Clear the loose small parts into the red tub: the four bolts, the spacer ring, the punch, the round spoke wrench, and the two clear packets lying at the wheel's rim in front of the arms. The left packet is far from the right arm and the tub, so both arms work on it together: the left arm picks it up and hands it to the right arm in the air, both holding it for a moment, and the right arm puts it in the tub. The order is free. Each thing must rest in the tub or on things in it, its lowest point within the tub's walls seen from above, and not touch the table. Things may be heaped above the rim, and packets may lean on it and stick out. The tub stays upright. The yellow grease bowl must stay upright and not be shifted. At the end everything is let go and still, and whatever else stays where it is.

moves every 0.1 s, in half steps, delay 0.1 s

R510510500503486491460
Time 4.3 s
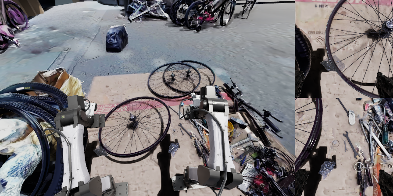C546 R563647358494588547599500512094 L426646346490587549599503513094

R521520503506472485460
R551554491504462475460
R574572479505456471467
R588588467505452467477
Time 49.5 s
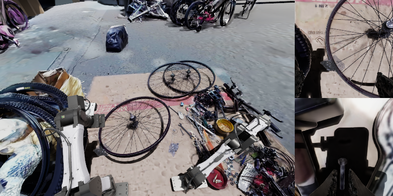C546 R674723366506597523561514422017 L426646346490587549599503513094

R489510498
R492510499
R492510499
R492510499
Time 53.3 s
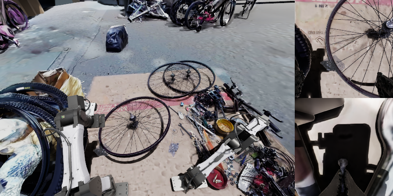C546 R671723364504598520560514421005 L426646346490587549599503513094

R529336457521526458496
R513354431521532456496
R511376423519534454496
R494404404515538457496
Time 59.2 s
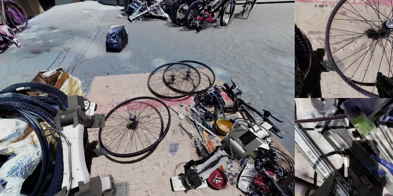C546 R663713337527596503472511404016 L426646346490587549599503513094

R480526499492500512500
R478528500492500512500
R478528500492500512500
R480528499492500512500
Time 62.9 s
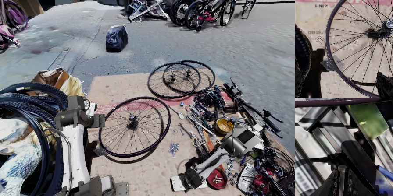C546 R663723336532594495480502402016 L426646346490587549599503513094

R484504503498494502500
R484504503498494502500
R484504503498494502500
R484504503498494502500
R484504503498494502500
R484504503
R484504503498496502483
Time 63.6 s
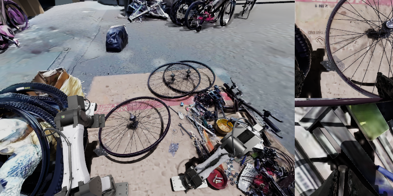C546 R663723336532594495481501402016 L426646346490587549599503513094

R484504503498496502483
R486504500498496502490
R486504498498496502490
R486504498498496502490
R486504498
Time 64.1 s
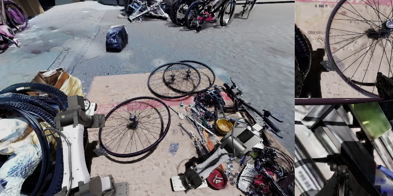C546 R663723337533594495482501402010 L426646346490587549599503513094

R486504498
R486504498
R486504498
R486504498
R486504498
R486504498
R486504498
R491486497502498500491
R497466494503498495491
R494422499509492484491
R490376504514484475491
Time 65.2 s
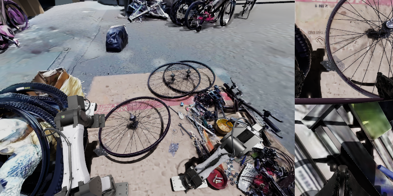C546 R662723337533594495483501401010 L426646346490587549599503513094

R460362478512468474491
R440358459509454470491
R411394430502446477491
R403430417497442482491
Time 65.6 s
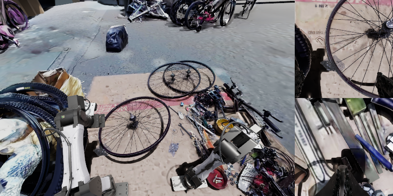C546 R648712330535594501499502400010 L426646346490587549599503513094

R401454405496442487491
R397462404494440489491
R401458409498442486491
R400460409498444486491
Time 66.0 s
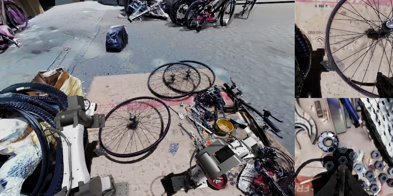C546 R627709313532595505525497403010 L426646346490587549599503513094

R414478421498456490491
R426498433499468496491
R446528456500480510491
R459550471500490522491
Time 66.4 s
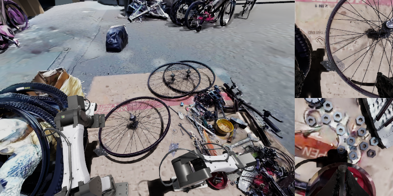C546 R613709298531595509541495409010 L426646346490587549599503513094

R473546484501496520491
R482536491501500516491
R499510496
R512494500505500493491
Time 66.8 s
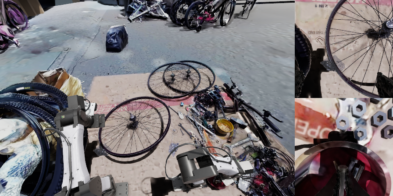C546 R605719295514599507543501410010 L426646346490587549599503513094

R518488501504502489491
R520486501504502489491
R520486501504502489491
R520486501504502489491
R518486501504502489491
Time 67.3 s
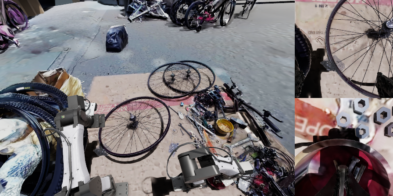C546 R604719295512599508544501410010 L426646346490587549599503513094

R519486503504500489491
R517488503502500489491
R514490502503500491491
R510494500
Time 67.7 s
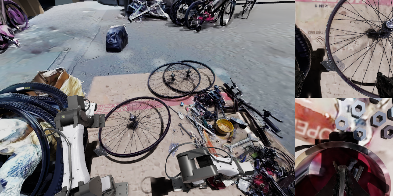C546 R606718295515598509543501410010 L426646346490587549599503513094

R508496501
R504498501
hold
hold
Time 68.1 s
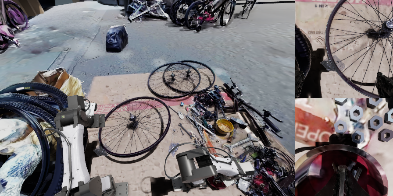C546 R606718295517598510543501410010 L426646346490587549599503513094

hold
R502498500500500500514
R500498500500500500512
R502498500500500500509
hold
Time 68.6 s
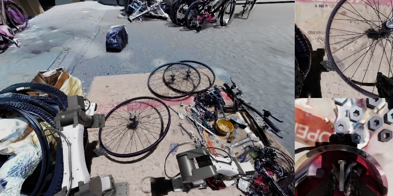C546 R607718295517598510543501410021 L426646346490587549599503513094

hold
hold
R513482504500500490500
R523464506499500482500
R545436527498478466531
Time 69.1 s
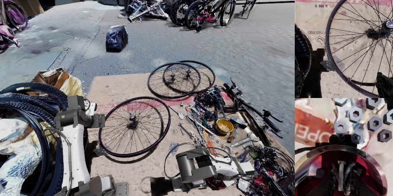C546 R607717295519598510543501410021 L426646346490587549599503513094

R562416544497456456531
R565434558490420465516
R567460562482394477500
R566488568474378488500
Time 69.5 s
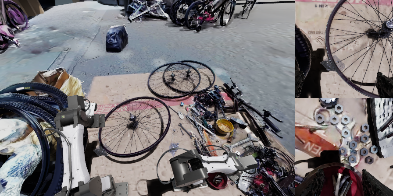C546 R616706301534593515562490422051 L426646346490587549599503513094

R563504574472370492500
R562508577473366494500
R564502578474366492500
R559512573477374496500
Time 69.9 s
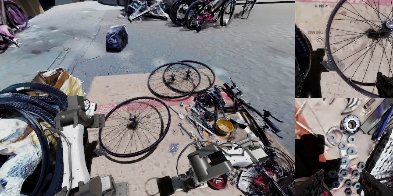C546 R627705311524595521595481474051 L426646346490587549599503513094

R541526564478384502500
R522548549481414517500
R509564541483442529500
R492566528485468533500
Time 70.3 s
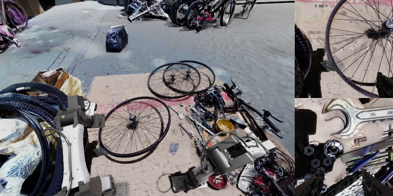C546 R641707322517596521594478525051 L426646346490587549599503513094

R480562515489484532500
R468542505492492526500
R468528503493494521500
R466520504495496517500
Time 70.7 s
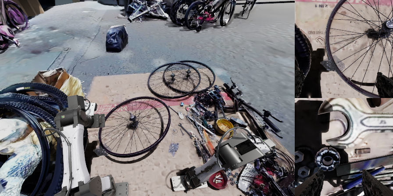C546 R643714324508598519593486534051 L426646346490587549599503513094

R468518503497496517500
R468520501497496517500
R468520503495496517500
R470518503496496515500
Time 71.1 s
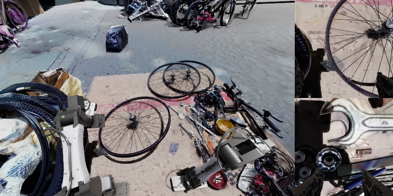C546 R642714324506598518593488535051 L426646346490587549599503513094

R478512502498498511500
R488504498499500506500
R493502497
hold
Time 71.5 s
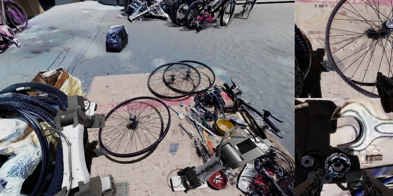C546 R639716325500599517593493536051 L426646346490587549599503513094

hold
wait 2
R498512498498500502500
R495520497499500504500
R493532495497500509500
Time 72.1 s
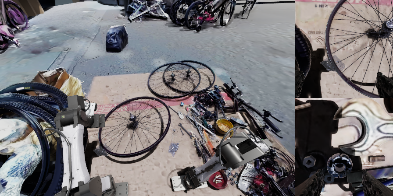C546 R639717325499599517593495536051 L426646346490587549599503513094

R491536495497500509500
R495536497497500509500
R497532496497500507500
R502520498
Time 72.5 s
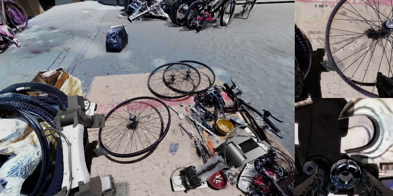C546 R637722324493599515593502536051 L426646346490587549599503513094

R506508499
R506504501
R506504501
R506504501
R506504501
R506504501
R506504501
R506504499502500498460
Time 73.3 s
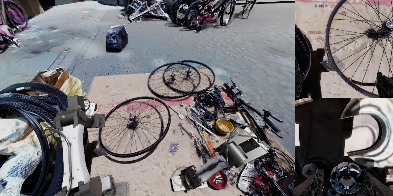C546 R636724324491599514593503536051 L426646346490587549599503513094

R506504499500500498460
R500504498500500500463
R498504498500500500463
R497504496500500500463
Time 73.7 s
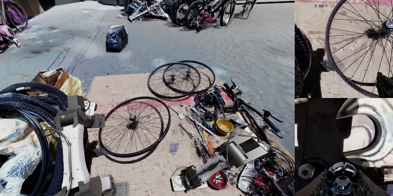C546 R637724325493599515593502537038 L426646346490587549599503513094

R498504498
R498504498
R498504498
R498504498
R498504498
R496504499
R496504499
R494504499
R498486498501500496490
R500470500504500489490
R497428496508508476490
R497388496512516463490
R469368473514544463490
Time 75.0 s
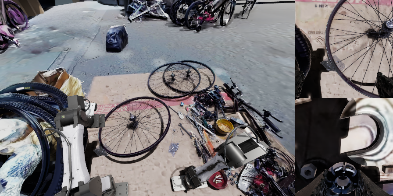C546 R636722324496599516593498537038 L426646346490587549599503513094

R450368454517570467490
R410414426513590484490
R389454405510600498490
R384478402509598505490
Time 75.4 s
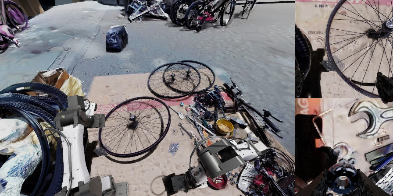C546 R624707317515596522598482509038 L426646346490587549599503513094

R384484404509594503490
R407498418505574505490
R424516432502556510490
R441542451496534523490
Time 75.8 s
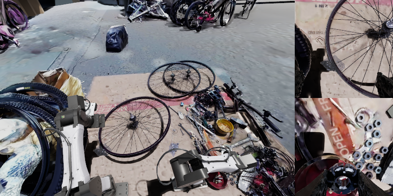C546 R608707304523595520594484469038 L426646346490587549599503513094

R449558464495520531490
R459548474494514527490
R470534479495512521490
R488512488497508509490
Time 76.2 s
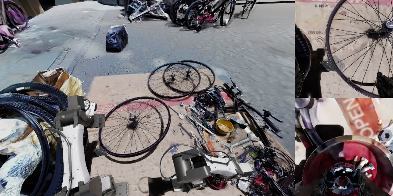C546 R599717298507598517592500460038 L426646346490587549599503513094

R500496490498506498490
R502496489498504498490
R502496489498504498490
R501496492496504499490
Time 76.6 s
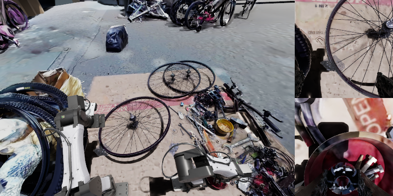C546 R598718298505598517591503459038 L426646346490587549599503513094

R503494491495504497490
R502494489495504497490
R500496490496504499490
R501496492496504499514
R501496492496504499512
R501494492495504497511
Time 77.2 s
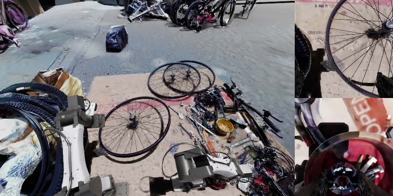C546 R598718298504598517591503459043 L426646346490587549599503513094

R503492491495504497500
R503492491495504495500
R503492491497504496500
R508480497496508490500
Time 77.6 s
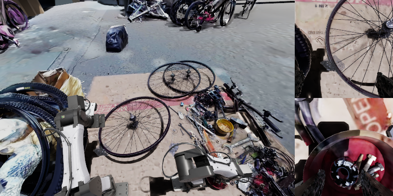C546 R598718298505599516591502459049 L426646346490587549599503513094

R512468500498514488500
R535440527501504471483
R556414553505494457483
R571420597508468464491
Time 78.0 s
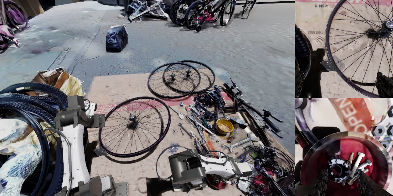C546 R601713299516597515590492456037 L426646346490587549599503513094

R580440624510450476500
R578470639507440491500
R580486647507436493500
R579486655510432490500
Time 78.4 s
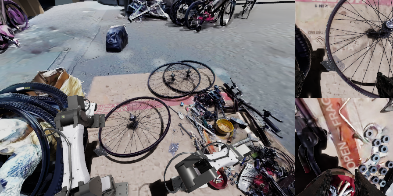C546 R609708315517597520597487480032 L426646346490587549599503513094

R582478661514428489500
R580486659515432491500
R573498654513434496500
R554524625509450503500
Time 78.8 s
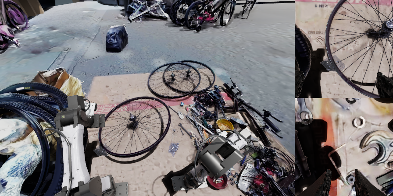C546 R621708336509597524599488512032 L426646346490587549599503513094

R539544597504464511500
R519548564502478512500
R508540545502486512500
R502518534505490507500
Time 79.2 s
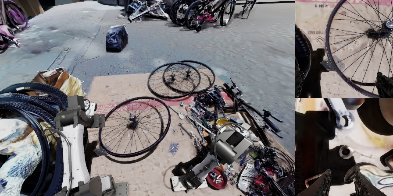C546 R627716347500597522597494525032 L426646346490587549599503513094

R504502536509490503500
R504496534510490500500
R501496532510490500500
R501496532510490500500
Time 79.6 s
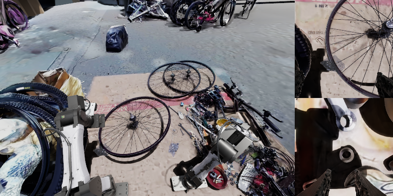C546 R627718347499598521596495526032 L426646346490587549599503513094

R499496533511490502500
R501498528509492503500
R501500518504496501500
R499502508
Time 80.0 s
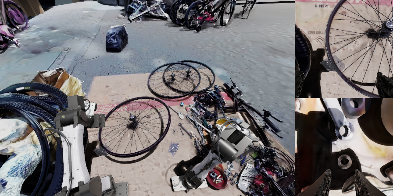C546 R627717351497597525596495529032 L426646346490587549599503513094

hold
hold
hold
hold
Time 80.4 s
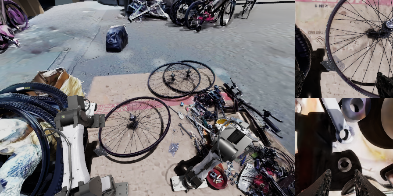C546 R627717352497597525595495530032 L426646346490587549599503513094

R502510502498500502500
R502520502497500505500
R502530502495500507500
R500532502493500507500
R500528502495500507500
